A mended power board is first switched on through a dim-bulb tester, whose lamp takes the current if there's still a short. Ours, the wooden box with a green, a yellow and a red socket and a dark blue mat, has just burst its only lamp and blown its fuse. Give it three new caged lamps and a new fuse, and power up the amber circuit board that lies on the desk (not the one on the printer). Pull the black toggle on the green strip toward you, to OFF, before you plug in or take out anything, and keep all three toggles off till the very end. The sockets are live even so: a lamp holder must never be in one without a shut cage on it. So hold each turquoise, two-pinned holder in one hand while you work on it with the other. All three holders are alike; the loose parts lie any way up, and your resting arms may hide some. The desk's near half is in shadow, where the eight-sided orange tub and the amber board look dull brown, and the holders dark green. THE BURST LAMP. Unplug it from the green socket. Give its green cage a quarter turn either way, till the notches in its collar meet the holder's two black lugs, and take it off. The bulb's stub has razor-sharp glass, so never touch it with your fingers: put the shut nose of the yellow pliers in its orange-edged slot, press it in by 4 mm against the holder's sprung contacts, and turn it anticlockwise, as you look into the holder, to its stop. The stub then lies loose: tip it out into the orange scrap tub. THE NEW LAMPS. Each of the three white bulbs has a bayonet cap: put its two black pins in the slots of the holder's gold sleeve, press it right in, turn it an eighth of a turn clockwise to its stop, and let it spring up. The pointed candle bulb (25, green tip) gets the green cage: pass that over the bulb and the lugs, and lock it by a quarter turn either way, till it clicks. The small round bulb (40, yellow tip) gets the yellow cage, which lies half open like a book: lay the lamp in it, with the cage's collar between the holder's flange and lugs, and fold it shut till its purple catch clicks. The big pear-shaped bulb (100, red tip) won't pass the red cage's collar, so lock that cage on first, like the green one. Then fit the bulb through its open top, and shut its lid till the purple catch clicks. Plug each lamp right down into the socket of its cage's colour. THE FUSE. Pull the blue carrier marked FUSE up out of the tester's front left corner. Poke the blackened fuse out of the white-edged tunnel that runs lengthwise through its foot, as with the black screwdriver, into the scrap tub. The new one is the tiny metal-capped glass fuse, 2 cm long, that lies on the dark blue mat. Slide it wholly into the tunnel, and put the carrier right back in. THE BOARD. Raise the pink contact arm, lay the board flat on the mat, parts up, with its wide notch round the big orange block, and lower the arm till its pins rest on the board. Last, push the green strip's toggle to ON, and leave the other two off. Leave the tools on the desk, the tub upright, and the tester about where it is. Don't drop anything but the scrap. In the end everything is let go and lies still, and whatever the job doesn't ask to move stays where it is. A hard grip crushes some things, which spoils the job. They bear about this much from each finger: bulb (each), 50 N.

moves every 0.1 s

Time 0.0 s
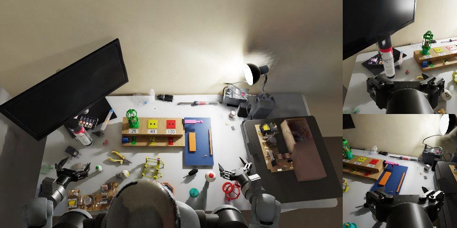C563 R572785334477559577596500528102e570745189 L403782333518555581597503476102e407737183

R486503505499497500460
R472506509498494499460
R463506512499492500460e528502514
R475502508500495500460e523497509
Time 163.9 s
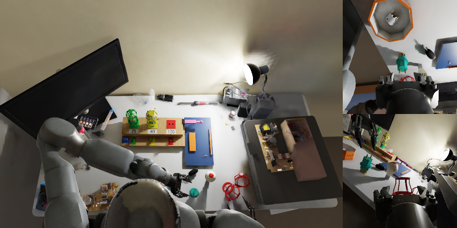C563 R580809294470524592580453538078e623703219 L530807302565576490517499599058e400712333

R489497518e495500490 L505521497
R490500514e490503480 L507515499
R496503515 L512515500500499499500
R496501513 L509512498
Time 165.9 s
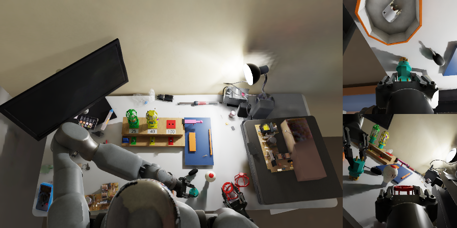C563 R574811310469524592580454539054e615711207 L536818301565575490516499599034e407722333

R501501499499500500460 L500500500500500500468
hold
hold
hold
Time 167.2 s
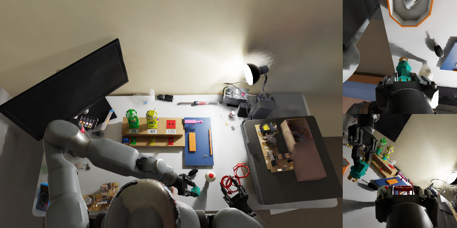C563 R567789313458521588567442546054e619693210 L536799299565574484504518598034e401716333

R478478510507488491490e509488516 L500490493486492501490
R483482510505491494490 L501493497491494500490
R483481509505491495490 L501493498491494500490
R479478510507488492490 L500492495486491501490e496499498
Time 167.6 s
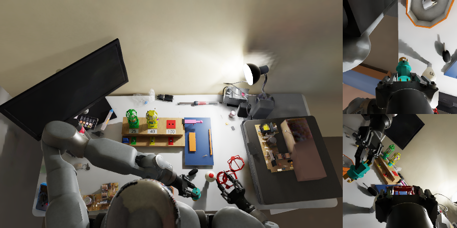C563 R560784315449521583555433550054e621689214 L536797296566572479495532595034e400716332

R484481509506492495490e505492511 L500494499491494501490e499495501
R484482509506492495490e506491513 L500495500492494501490
R477480510507487491490 L500493497486491501490
R484482510506491494490 L501495499491494500490
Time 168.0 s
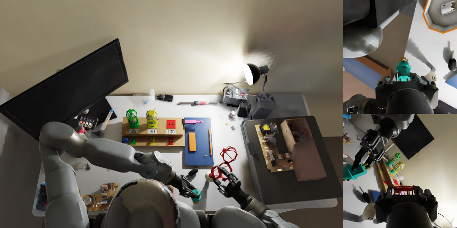C563 R552775320438519576538423551054e623686217 L536793295567569473484549586034e398717331

R484482512506492495490 L501496500491494500490
R478482513508489492490e506497513 L501494497486491501490
R472477520511486490490e509500521 L502494499483490501490e494504496
R471481522511486490490 L502494500484490501490e495504496
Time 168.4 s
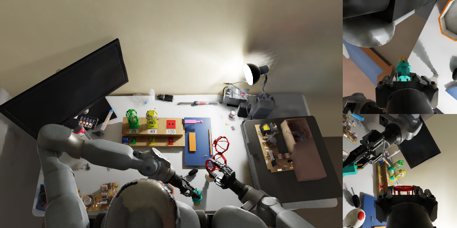C563 R544770326429520567520414547054e625686222 L536791293570564468474565571034e396719329

R482488515507492495490 L501498502491493500490
R483490517508493496490 L501499501491494500490
R480492523510491493490 L502498500487492500490
R483492520508492494490 L502498501490494500490
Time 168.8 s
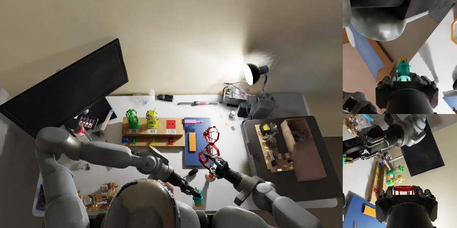C563 R536766333423520561507408538054e628690230 L537790293573559465467575558034e393721327

R484494521508493494490 L501499501490494500490
R481497526510492493490 L502498501487493500490
R481495524510492495490e508507538 L501501502490493501490
R483499524509493495490 L502500503490494500490
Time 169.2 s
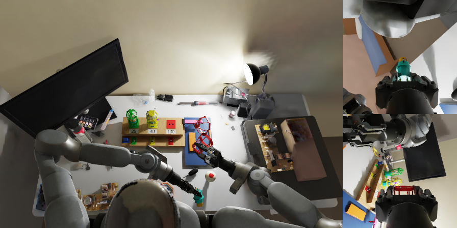C563 R530765342419520556495404527054e631694243 L538789293576554463462582542034e392723325

R482503527510493494490 L502499502488493500490
R482501527510493494490 L501501504489493500490
R484501528510494495490 L501500504490494500490
R483503531511494495490 L502499505489493500490
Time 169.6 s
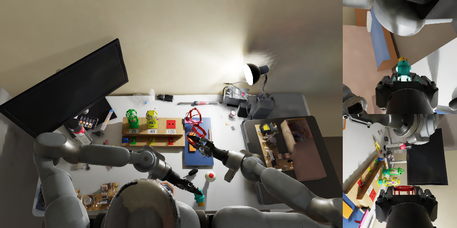C563 R523767353416520551485402513054e632697259 L538789294579548462459588525034e390726323

R482504531510494495490 L502499505489493500490
R483505532510494495490 L501499505489493500490
R483506533511494495490 L501498506489493499490
R483506534512494494490 L501498507489493499490e495510491
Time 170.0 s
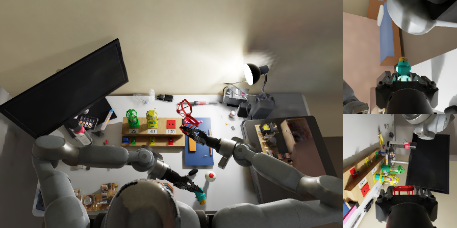C563 R516770365414520546476403497054e630701276 L539788296583541462458590506034e389728321

R490503521507496497490e494510520 L500500504493496500490
R490503521507497497490e493512519 L500500504493496500490
R487508526508496496490 L501497506491495500490
R482507532510494495490 L500498508489493500490
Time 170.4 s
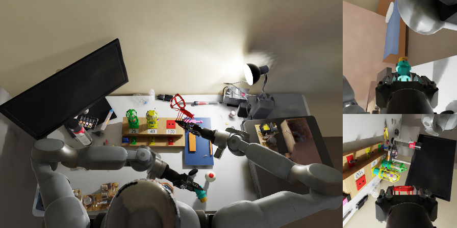C563 R511772375412520543471406484054e627704287 L539787298586537463458590492034e387730319

R490503521507496497490 L500499505493496500490
R490503521507497497490 L499499505493496499490
R485507526509495496490 L500496507490494499490
R480507530511494496490 L500497509489493500490
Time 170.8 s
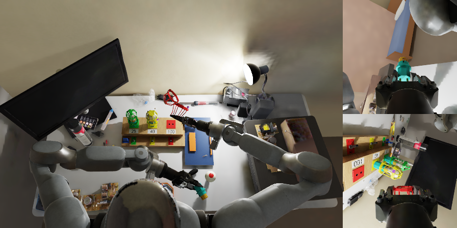C563 R506775384410520540467410471054e622707297 L539786300588531466460589477034e386732317

R482512510507497497490e488514516 L500496512487492499490
R482518488e495515503 L499495515484491498490
R487514483 L497496517483490499490
R492503491 L497495518484490499490e493509487
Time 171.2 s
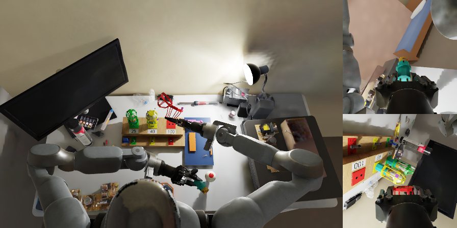C563 R501780383410521539466412468054e619712300 L539783305593524470465582455034e384733315

R498498499 L497495518484490498490e493510486
L496496518483490498490
L494496520483490498490
L493496522484490497490
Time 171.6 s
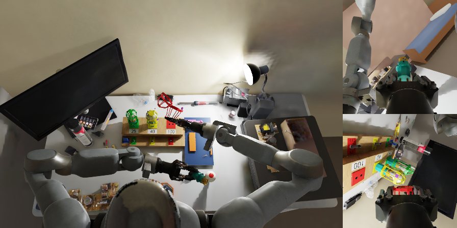C563 R500780383410521539466412467054e619712300 L537781314597514481476567430034e380736309

L493497522484490497490
L492498523483490497490
L490498524483490497490e493507487
L489499525484490497490e493507486
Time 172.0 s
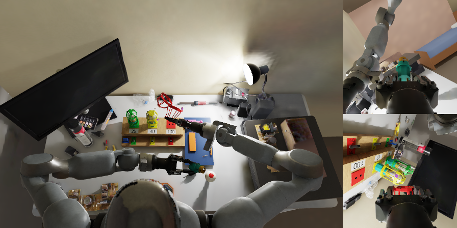C563 R500780383410520539466412467054e619712300 L534779324600506493491548413034e378737305

L488499525484490497490
L488500525484490497490
L486501525484490496490
L485502525484490496490
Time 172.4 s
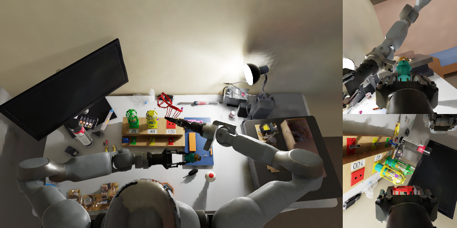C563 R500780383410520539466412467054e619712300 L529779335600501507506526404034e375738301

L483504526484490496490e493506485
L482504526484490496490e493507483
L480506526484490496490
L479506527485490496490
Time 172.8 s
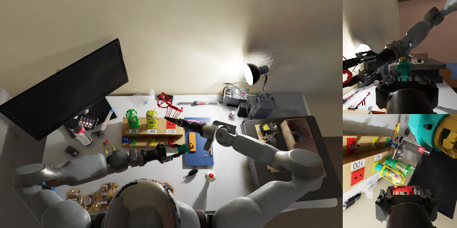C563 R500780383410520539466412467054e619712300 L521781346598499522522502402034e372740296

L477507527485489495490
L476507526485489495490
L475509524485490495490e494505483
L475508525486490495490e495506483
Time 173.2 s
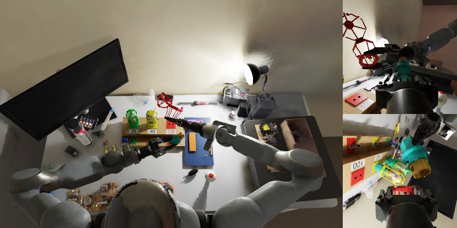C563 R500780383410520539466412467054e619712300 L511784357593499537536479409034e370741291

L484506516491493497490
L486505514492494497490
L485505516490493496490
L483507516491494497490
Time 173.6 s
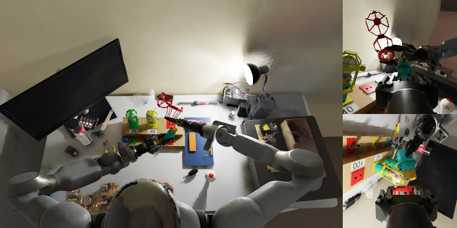C563 R500780383410520539466412467054e619712300 L505786364589500546543465417034e369741288

L491504509495497499490
L493503507496497499490
L492502508495496498490
L492502507495497498490
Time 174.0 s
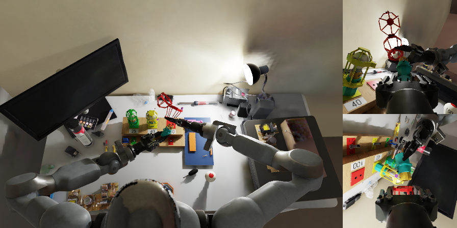C563 R500780383410520539466412467054e619712300 L501788368586502551547459422034e368741287

L494501506496498498490
L496501505497498499490e500503495
L496502504498498499490e500503495
L496501504498498499490
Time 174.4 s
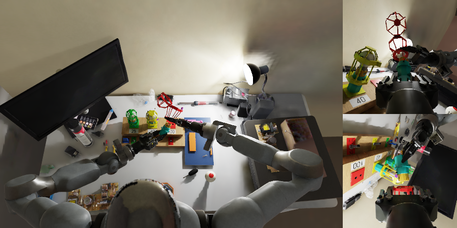C563 R500780383410520539466412467054e619712300 L499788370585503553549455425034e368742285

L496501504498498499490
L496501504497498499490
L498500502
hold
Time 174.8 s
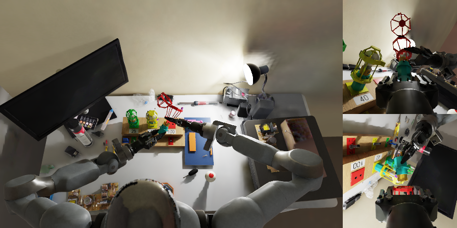C563 R500780383410520539466412467054e619712300 L498789371583504555550453427034e368741285

hold
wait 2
R497503498501499499490
R495505495502498499490
R493508492
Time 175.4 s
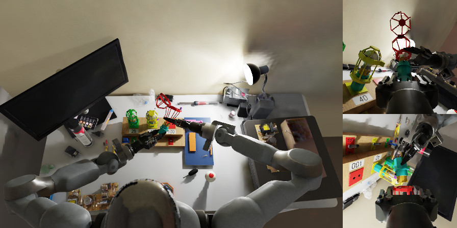C563 R499780382410520538466413465054e619712301 L498789371584504555550452427034e368741285

R493511490500499499490
R495509492
R496507494
R496509494
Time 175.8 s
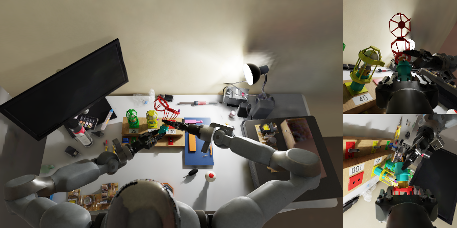C563 R497782380410520538466413464054e618713301 L498789371584504555550452428034e368741285

R496509493
R496508493
R499504494
R501503493
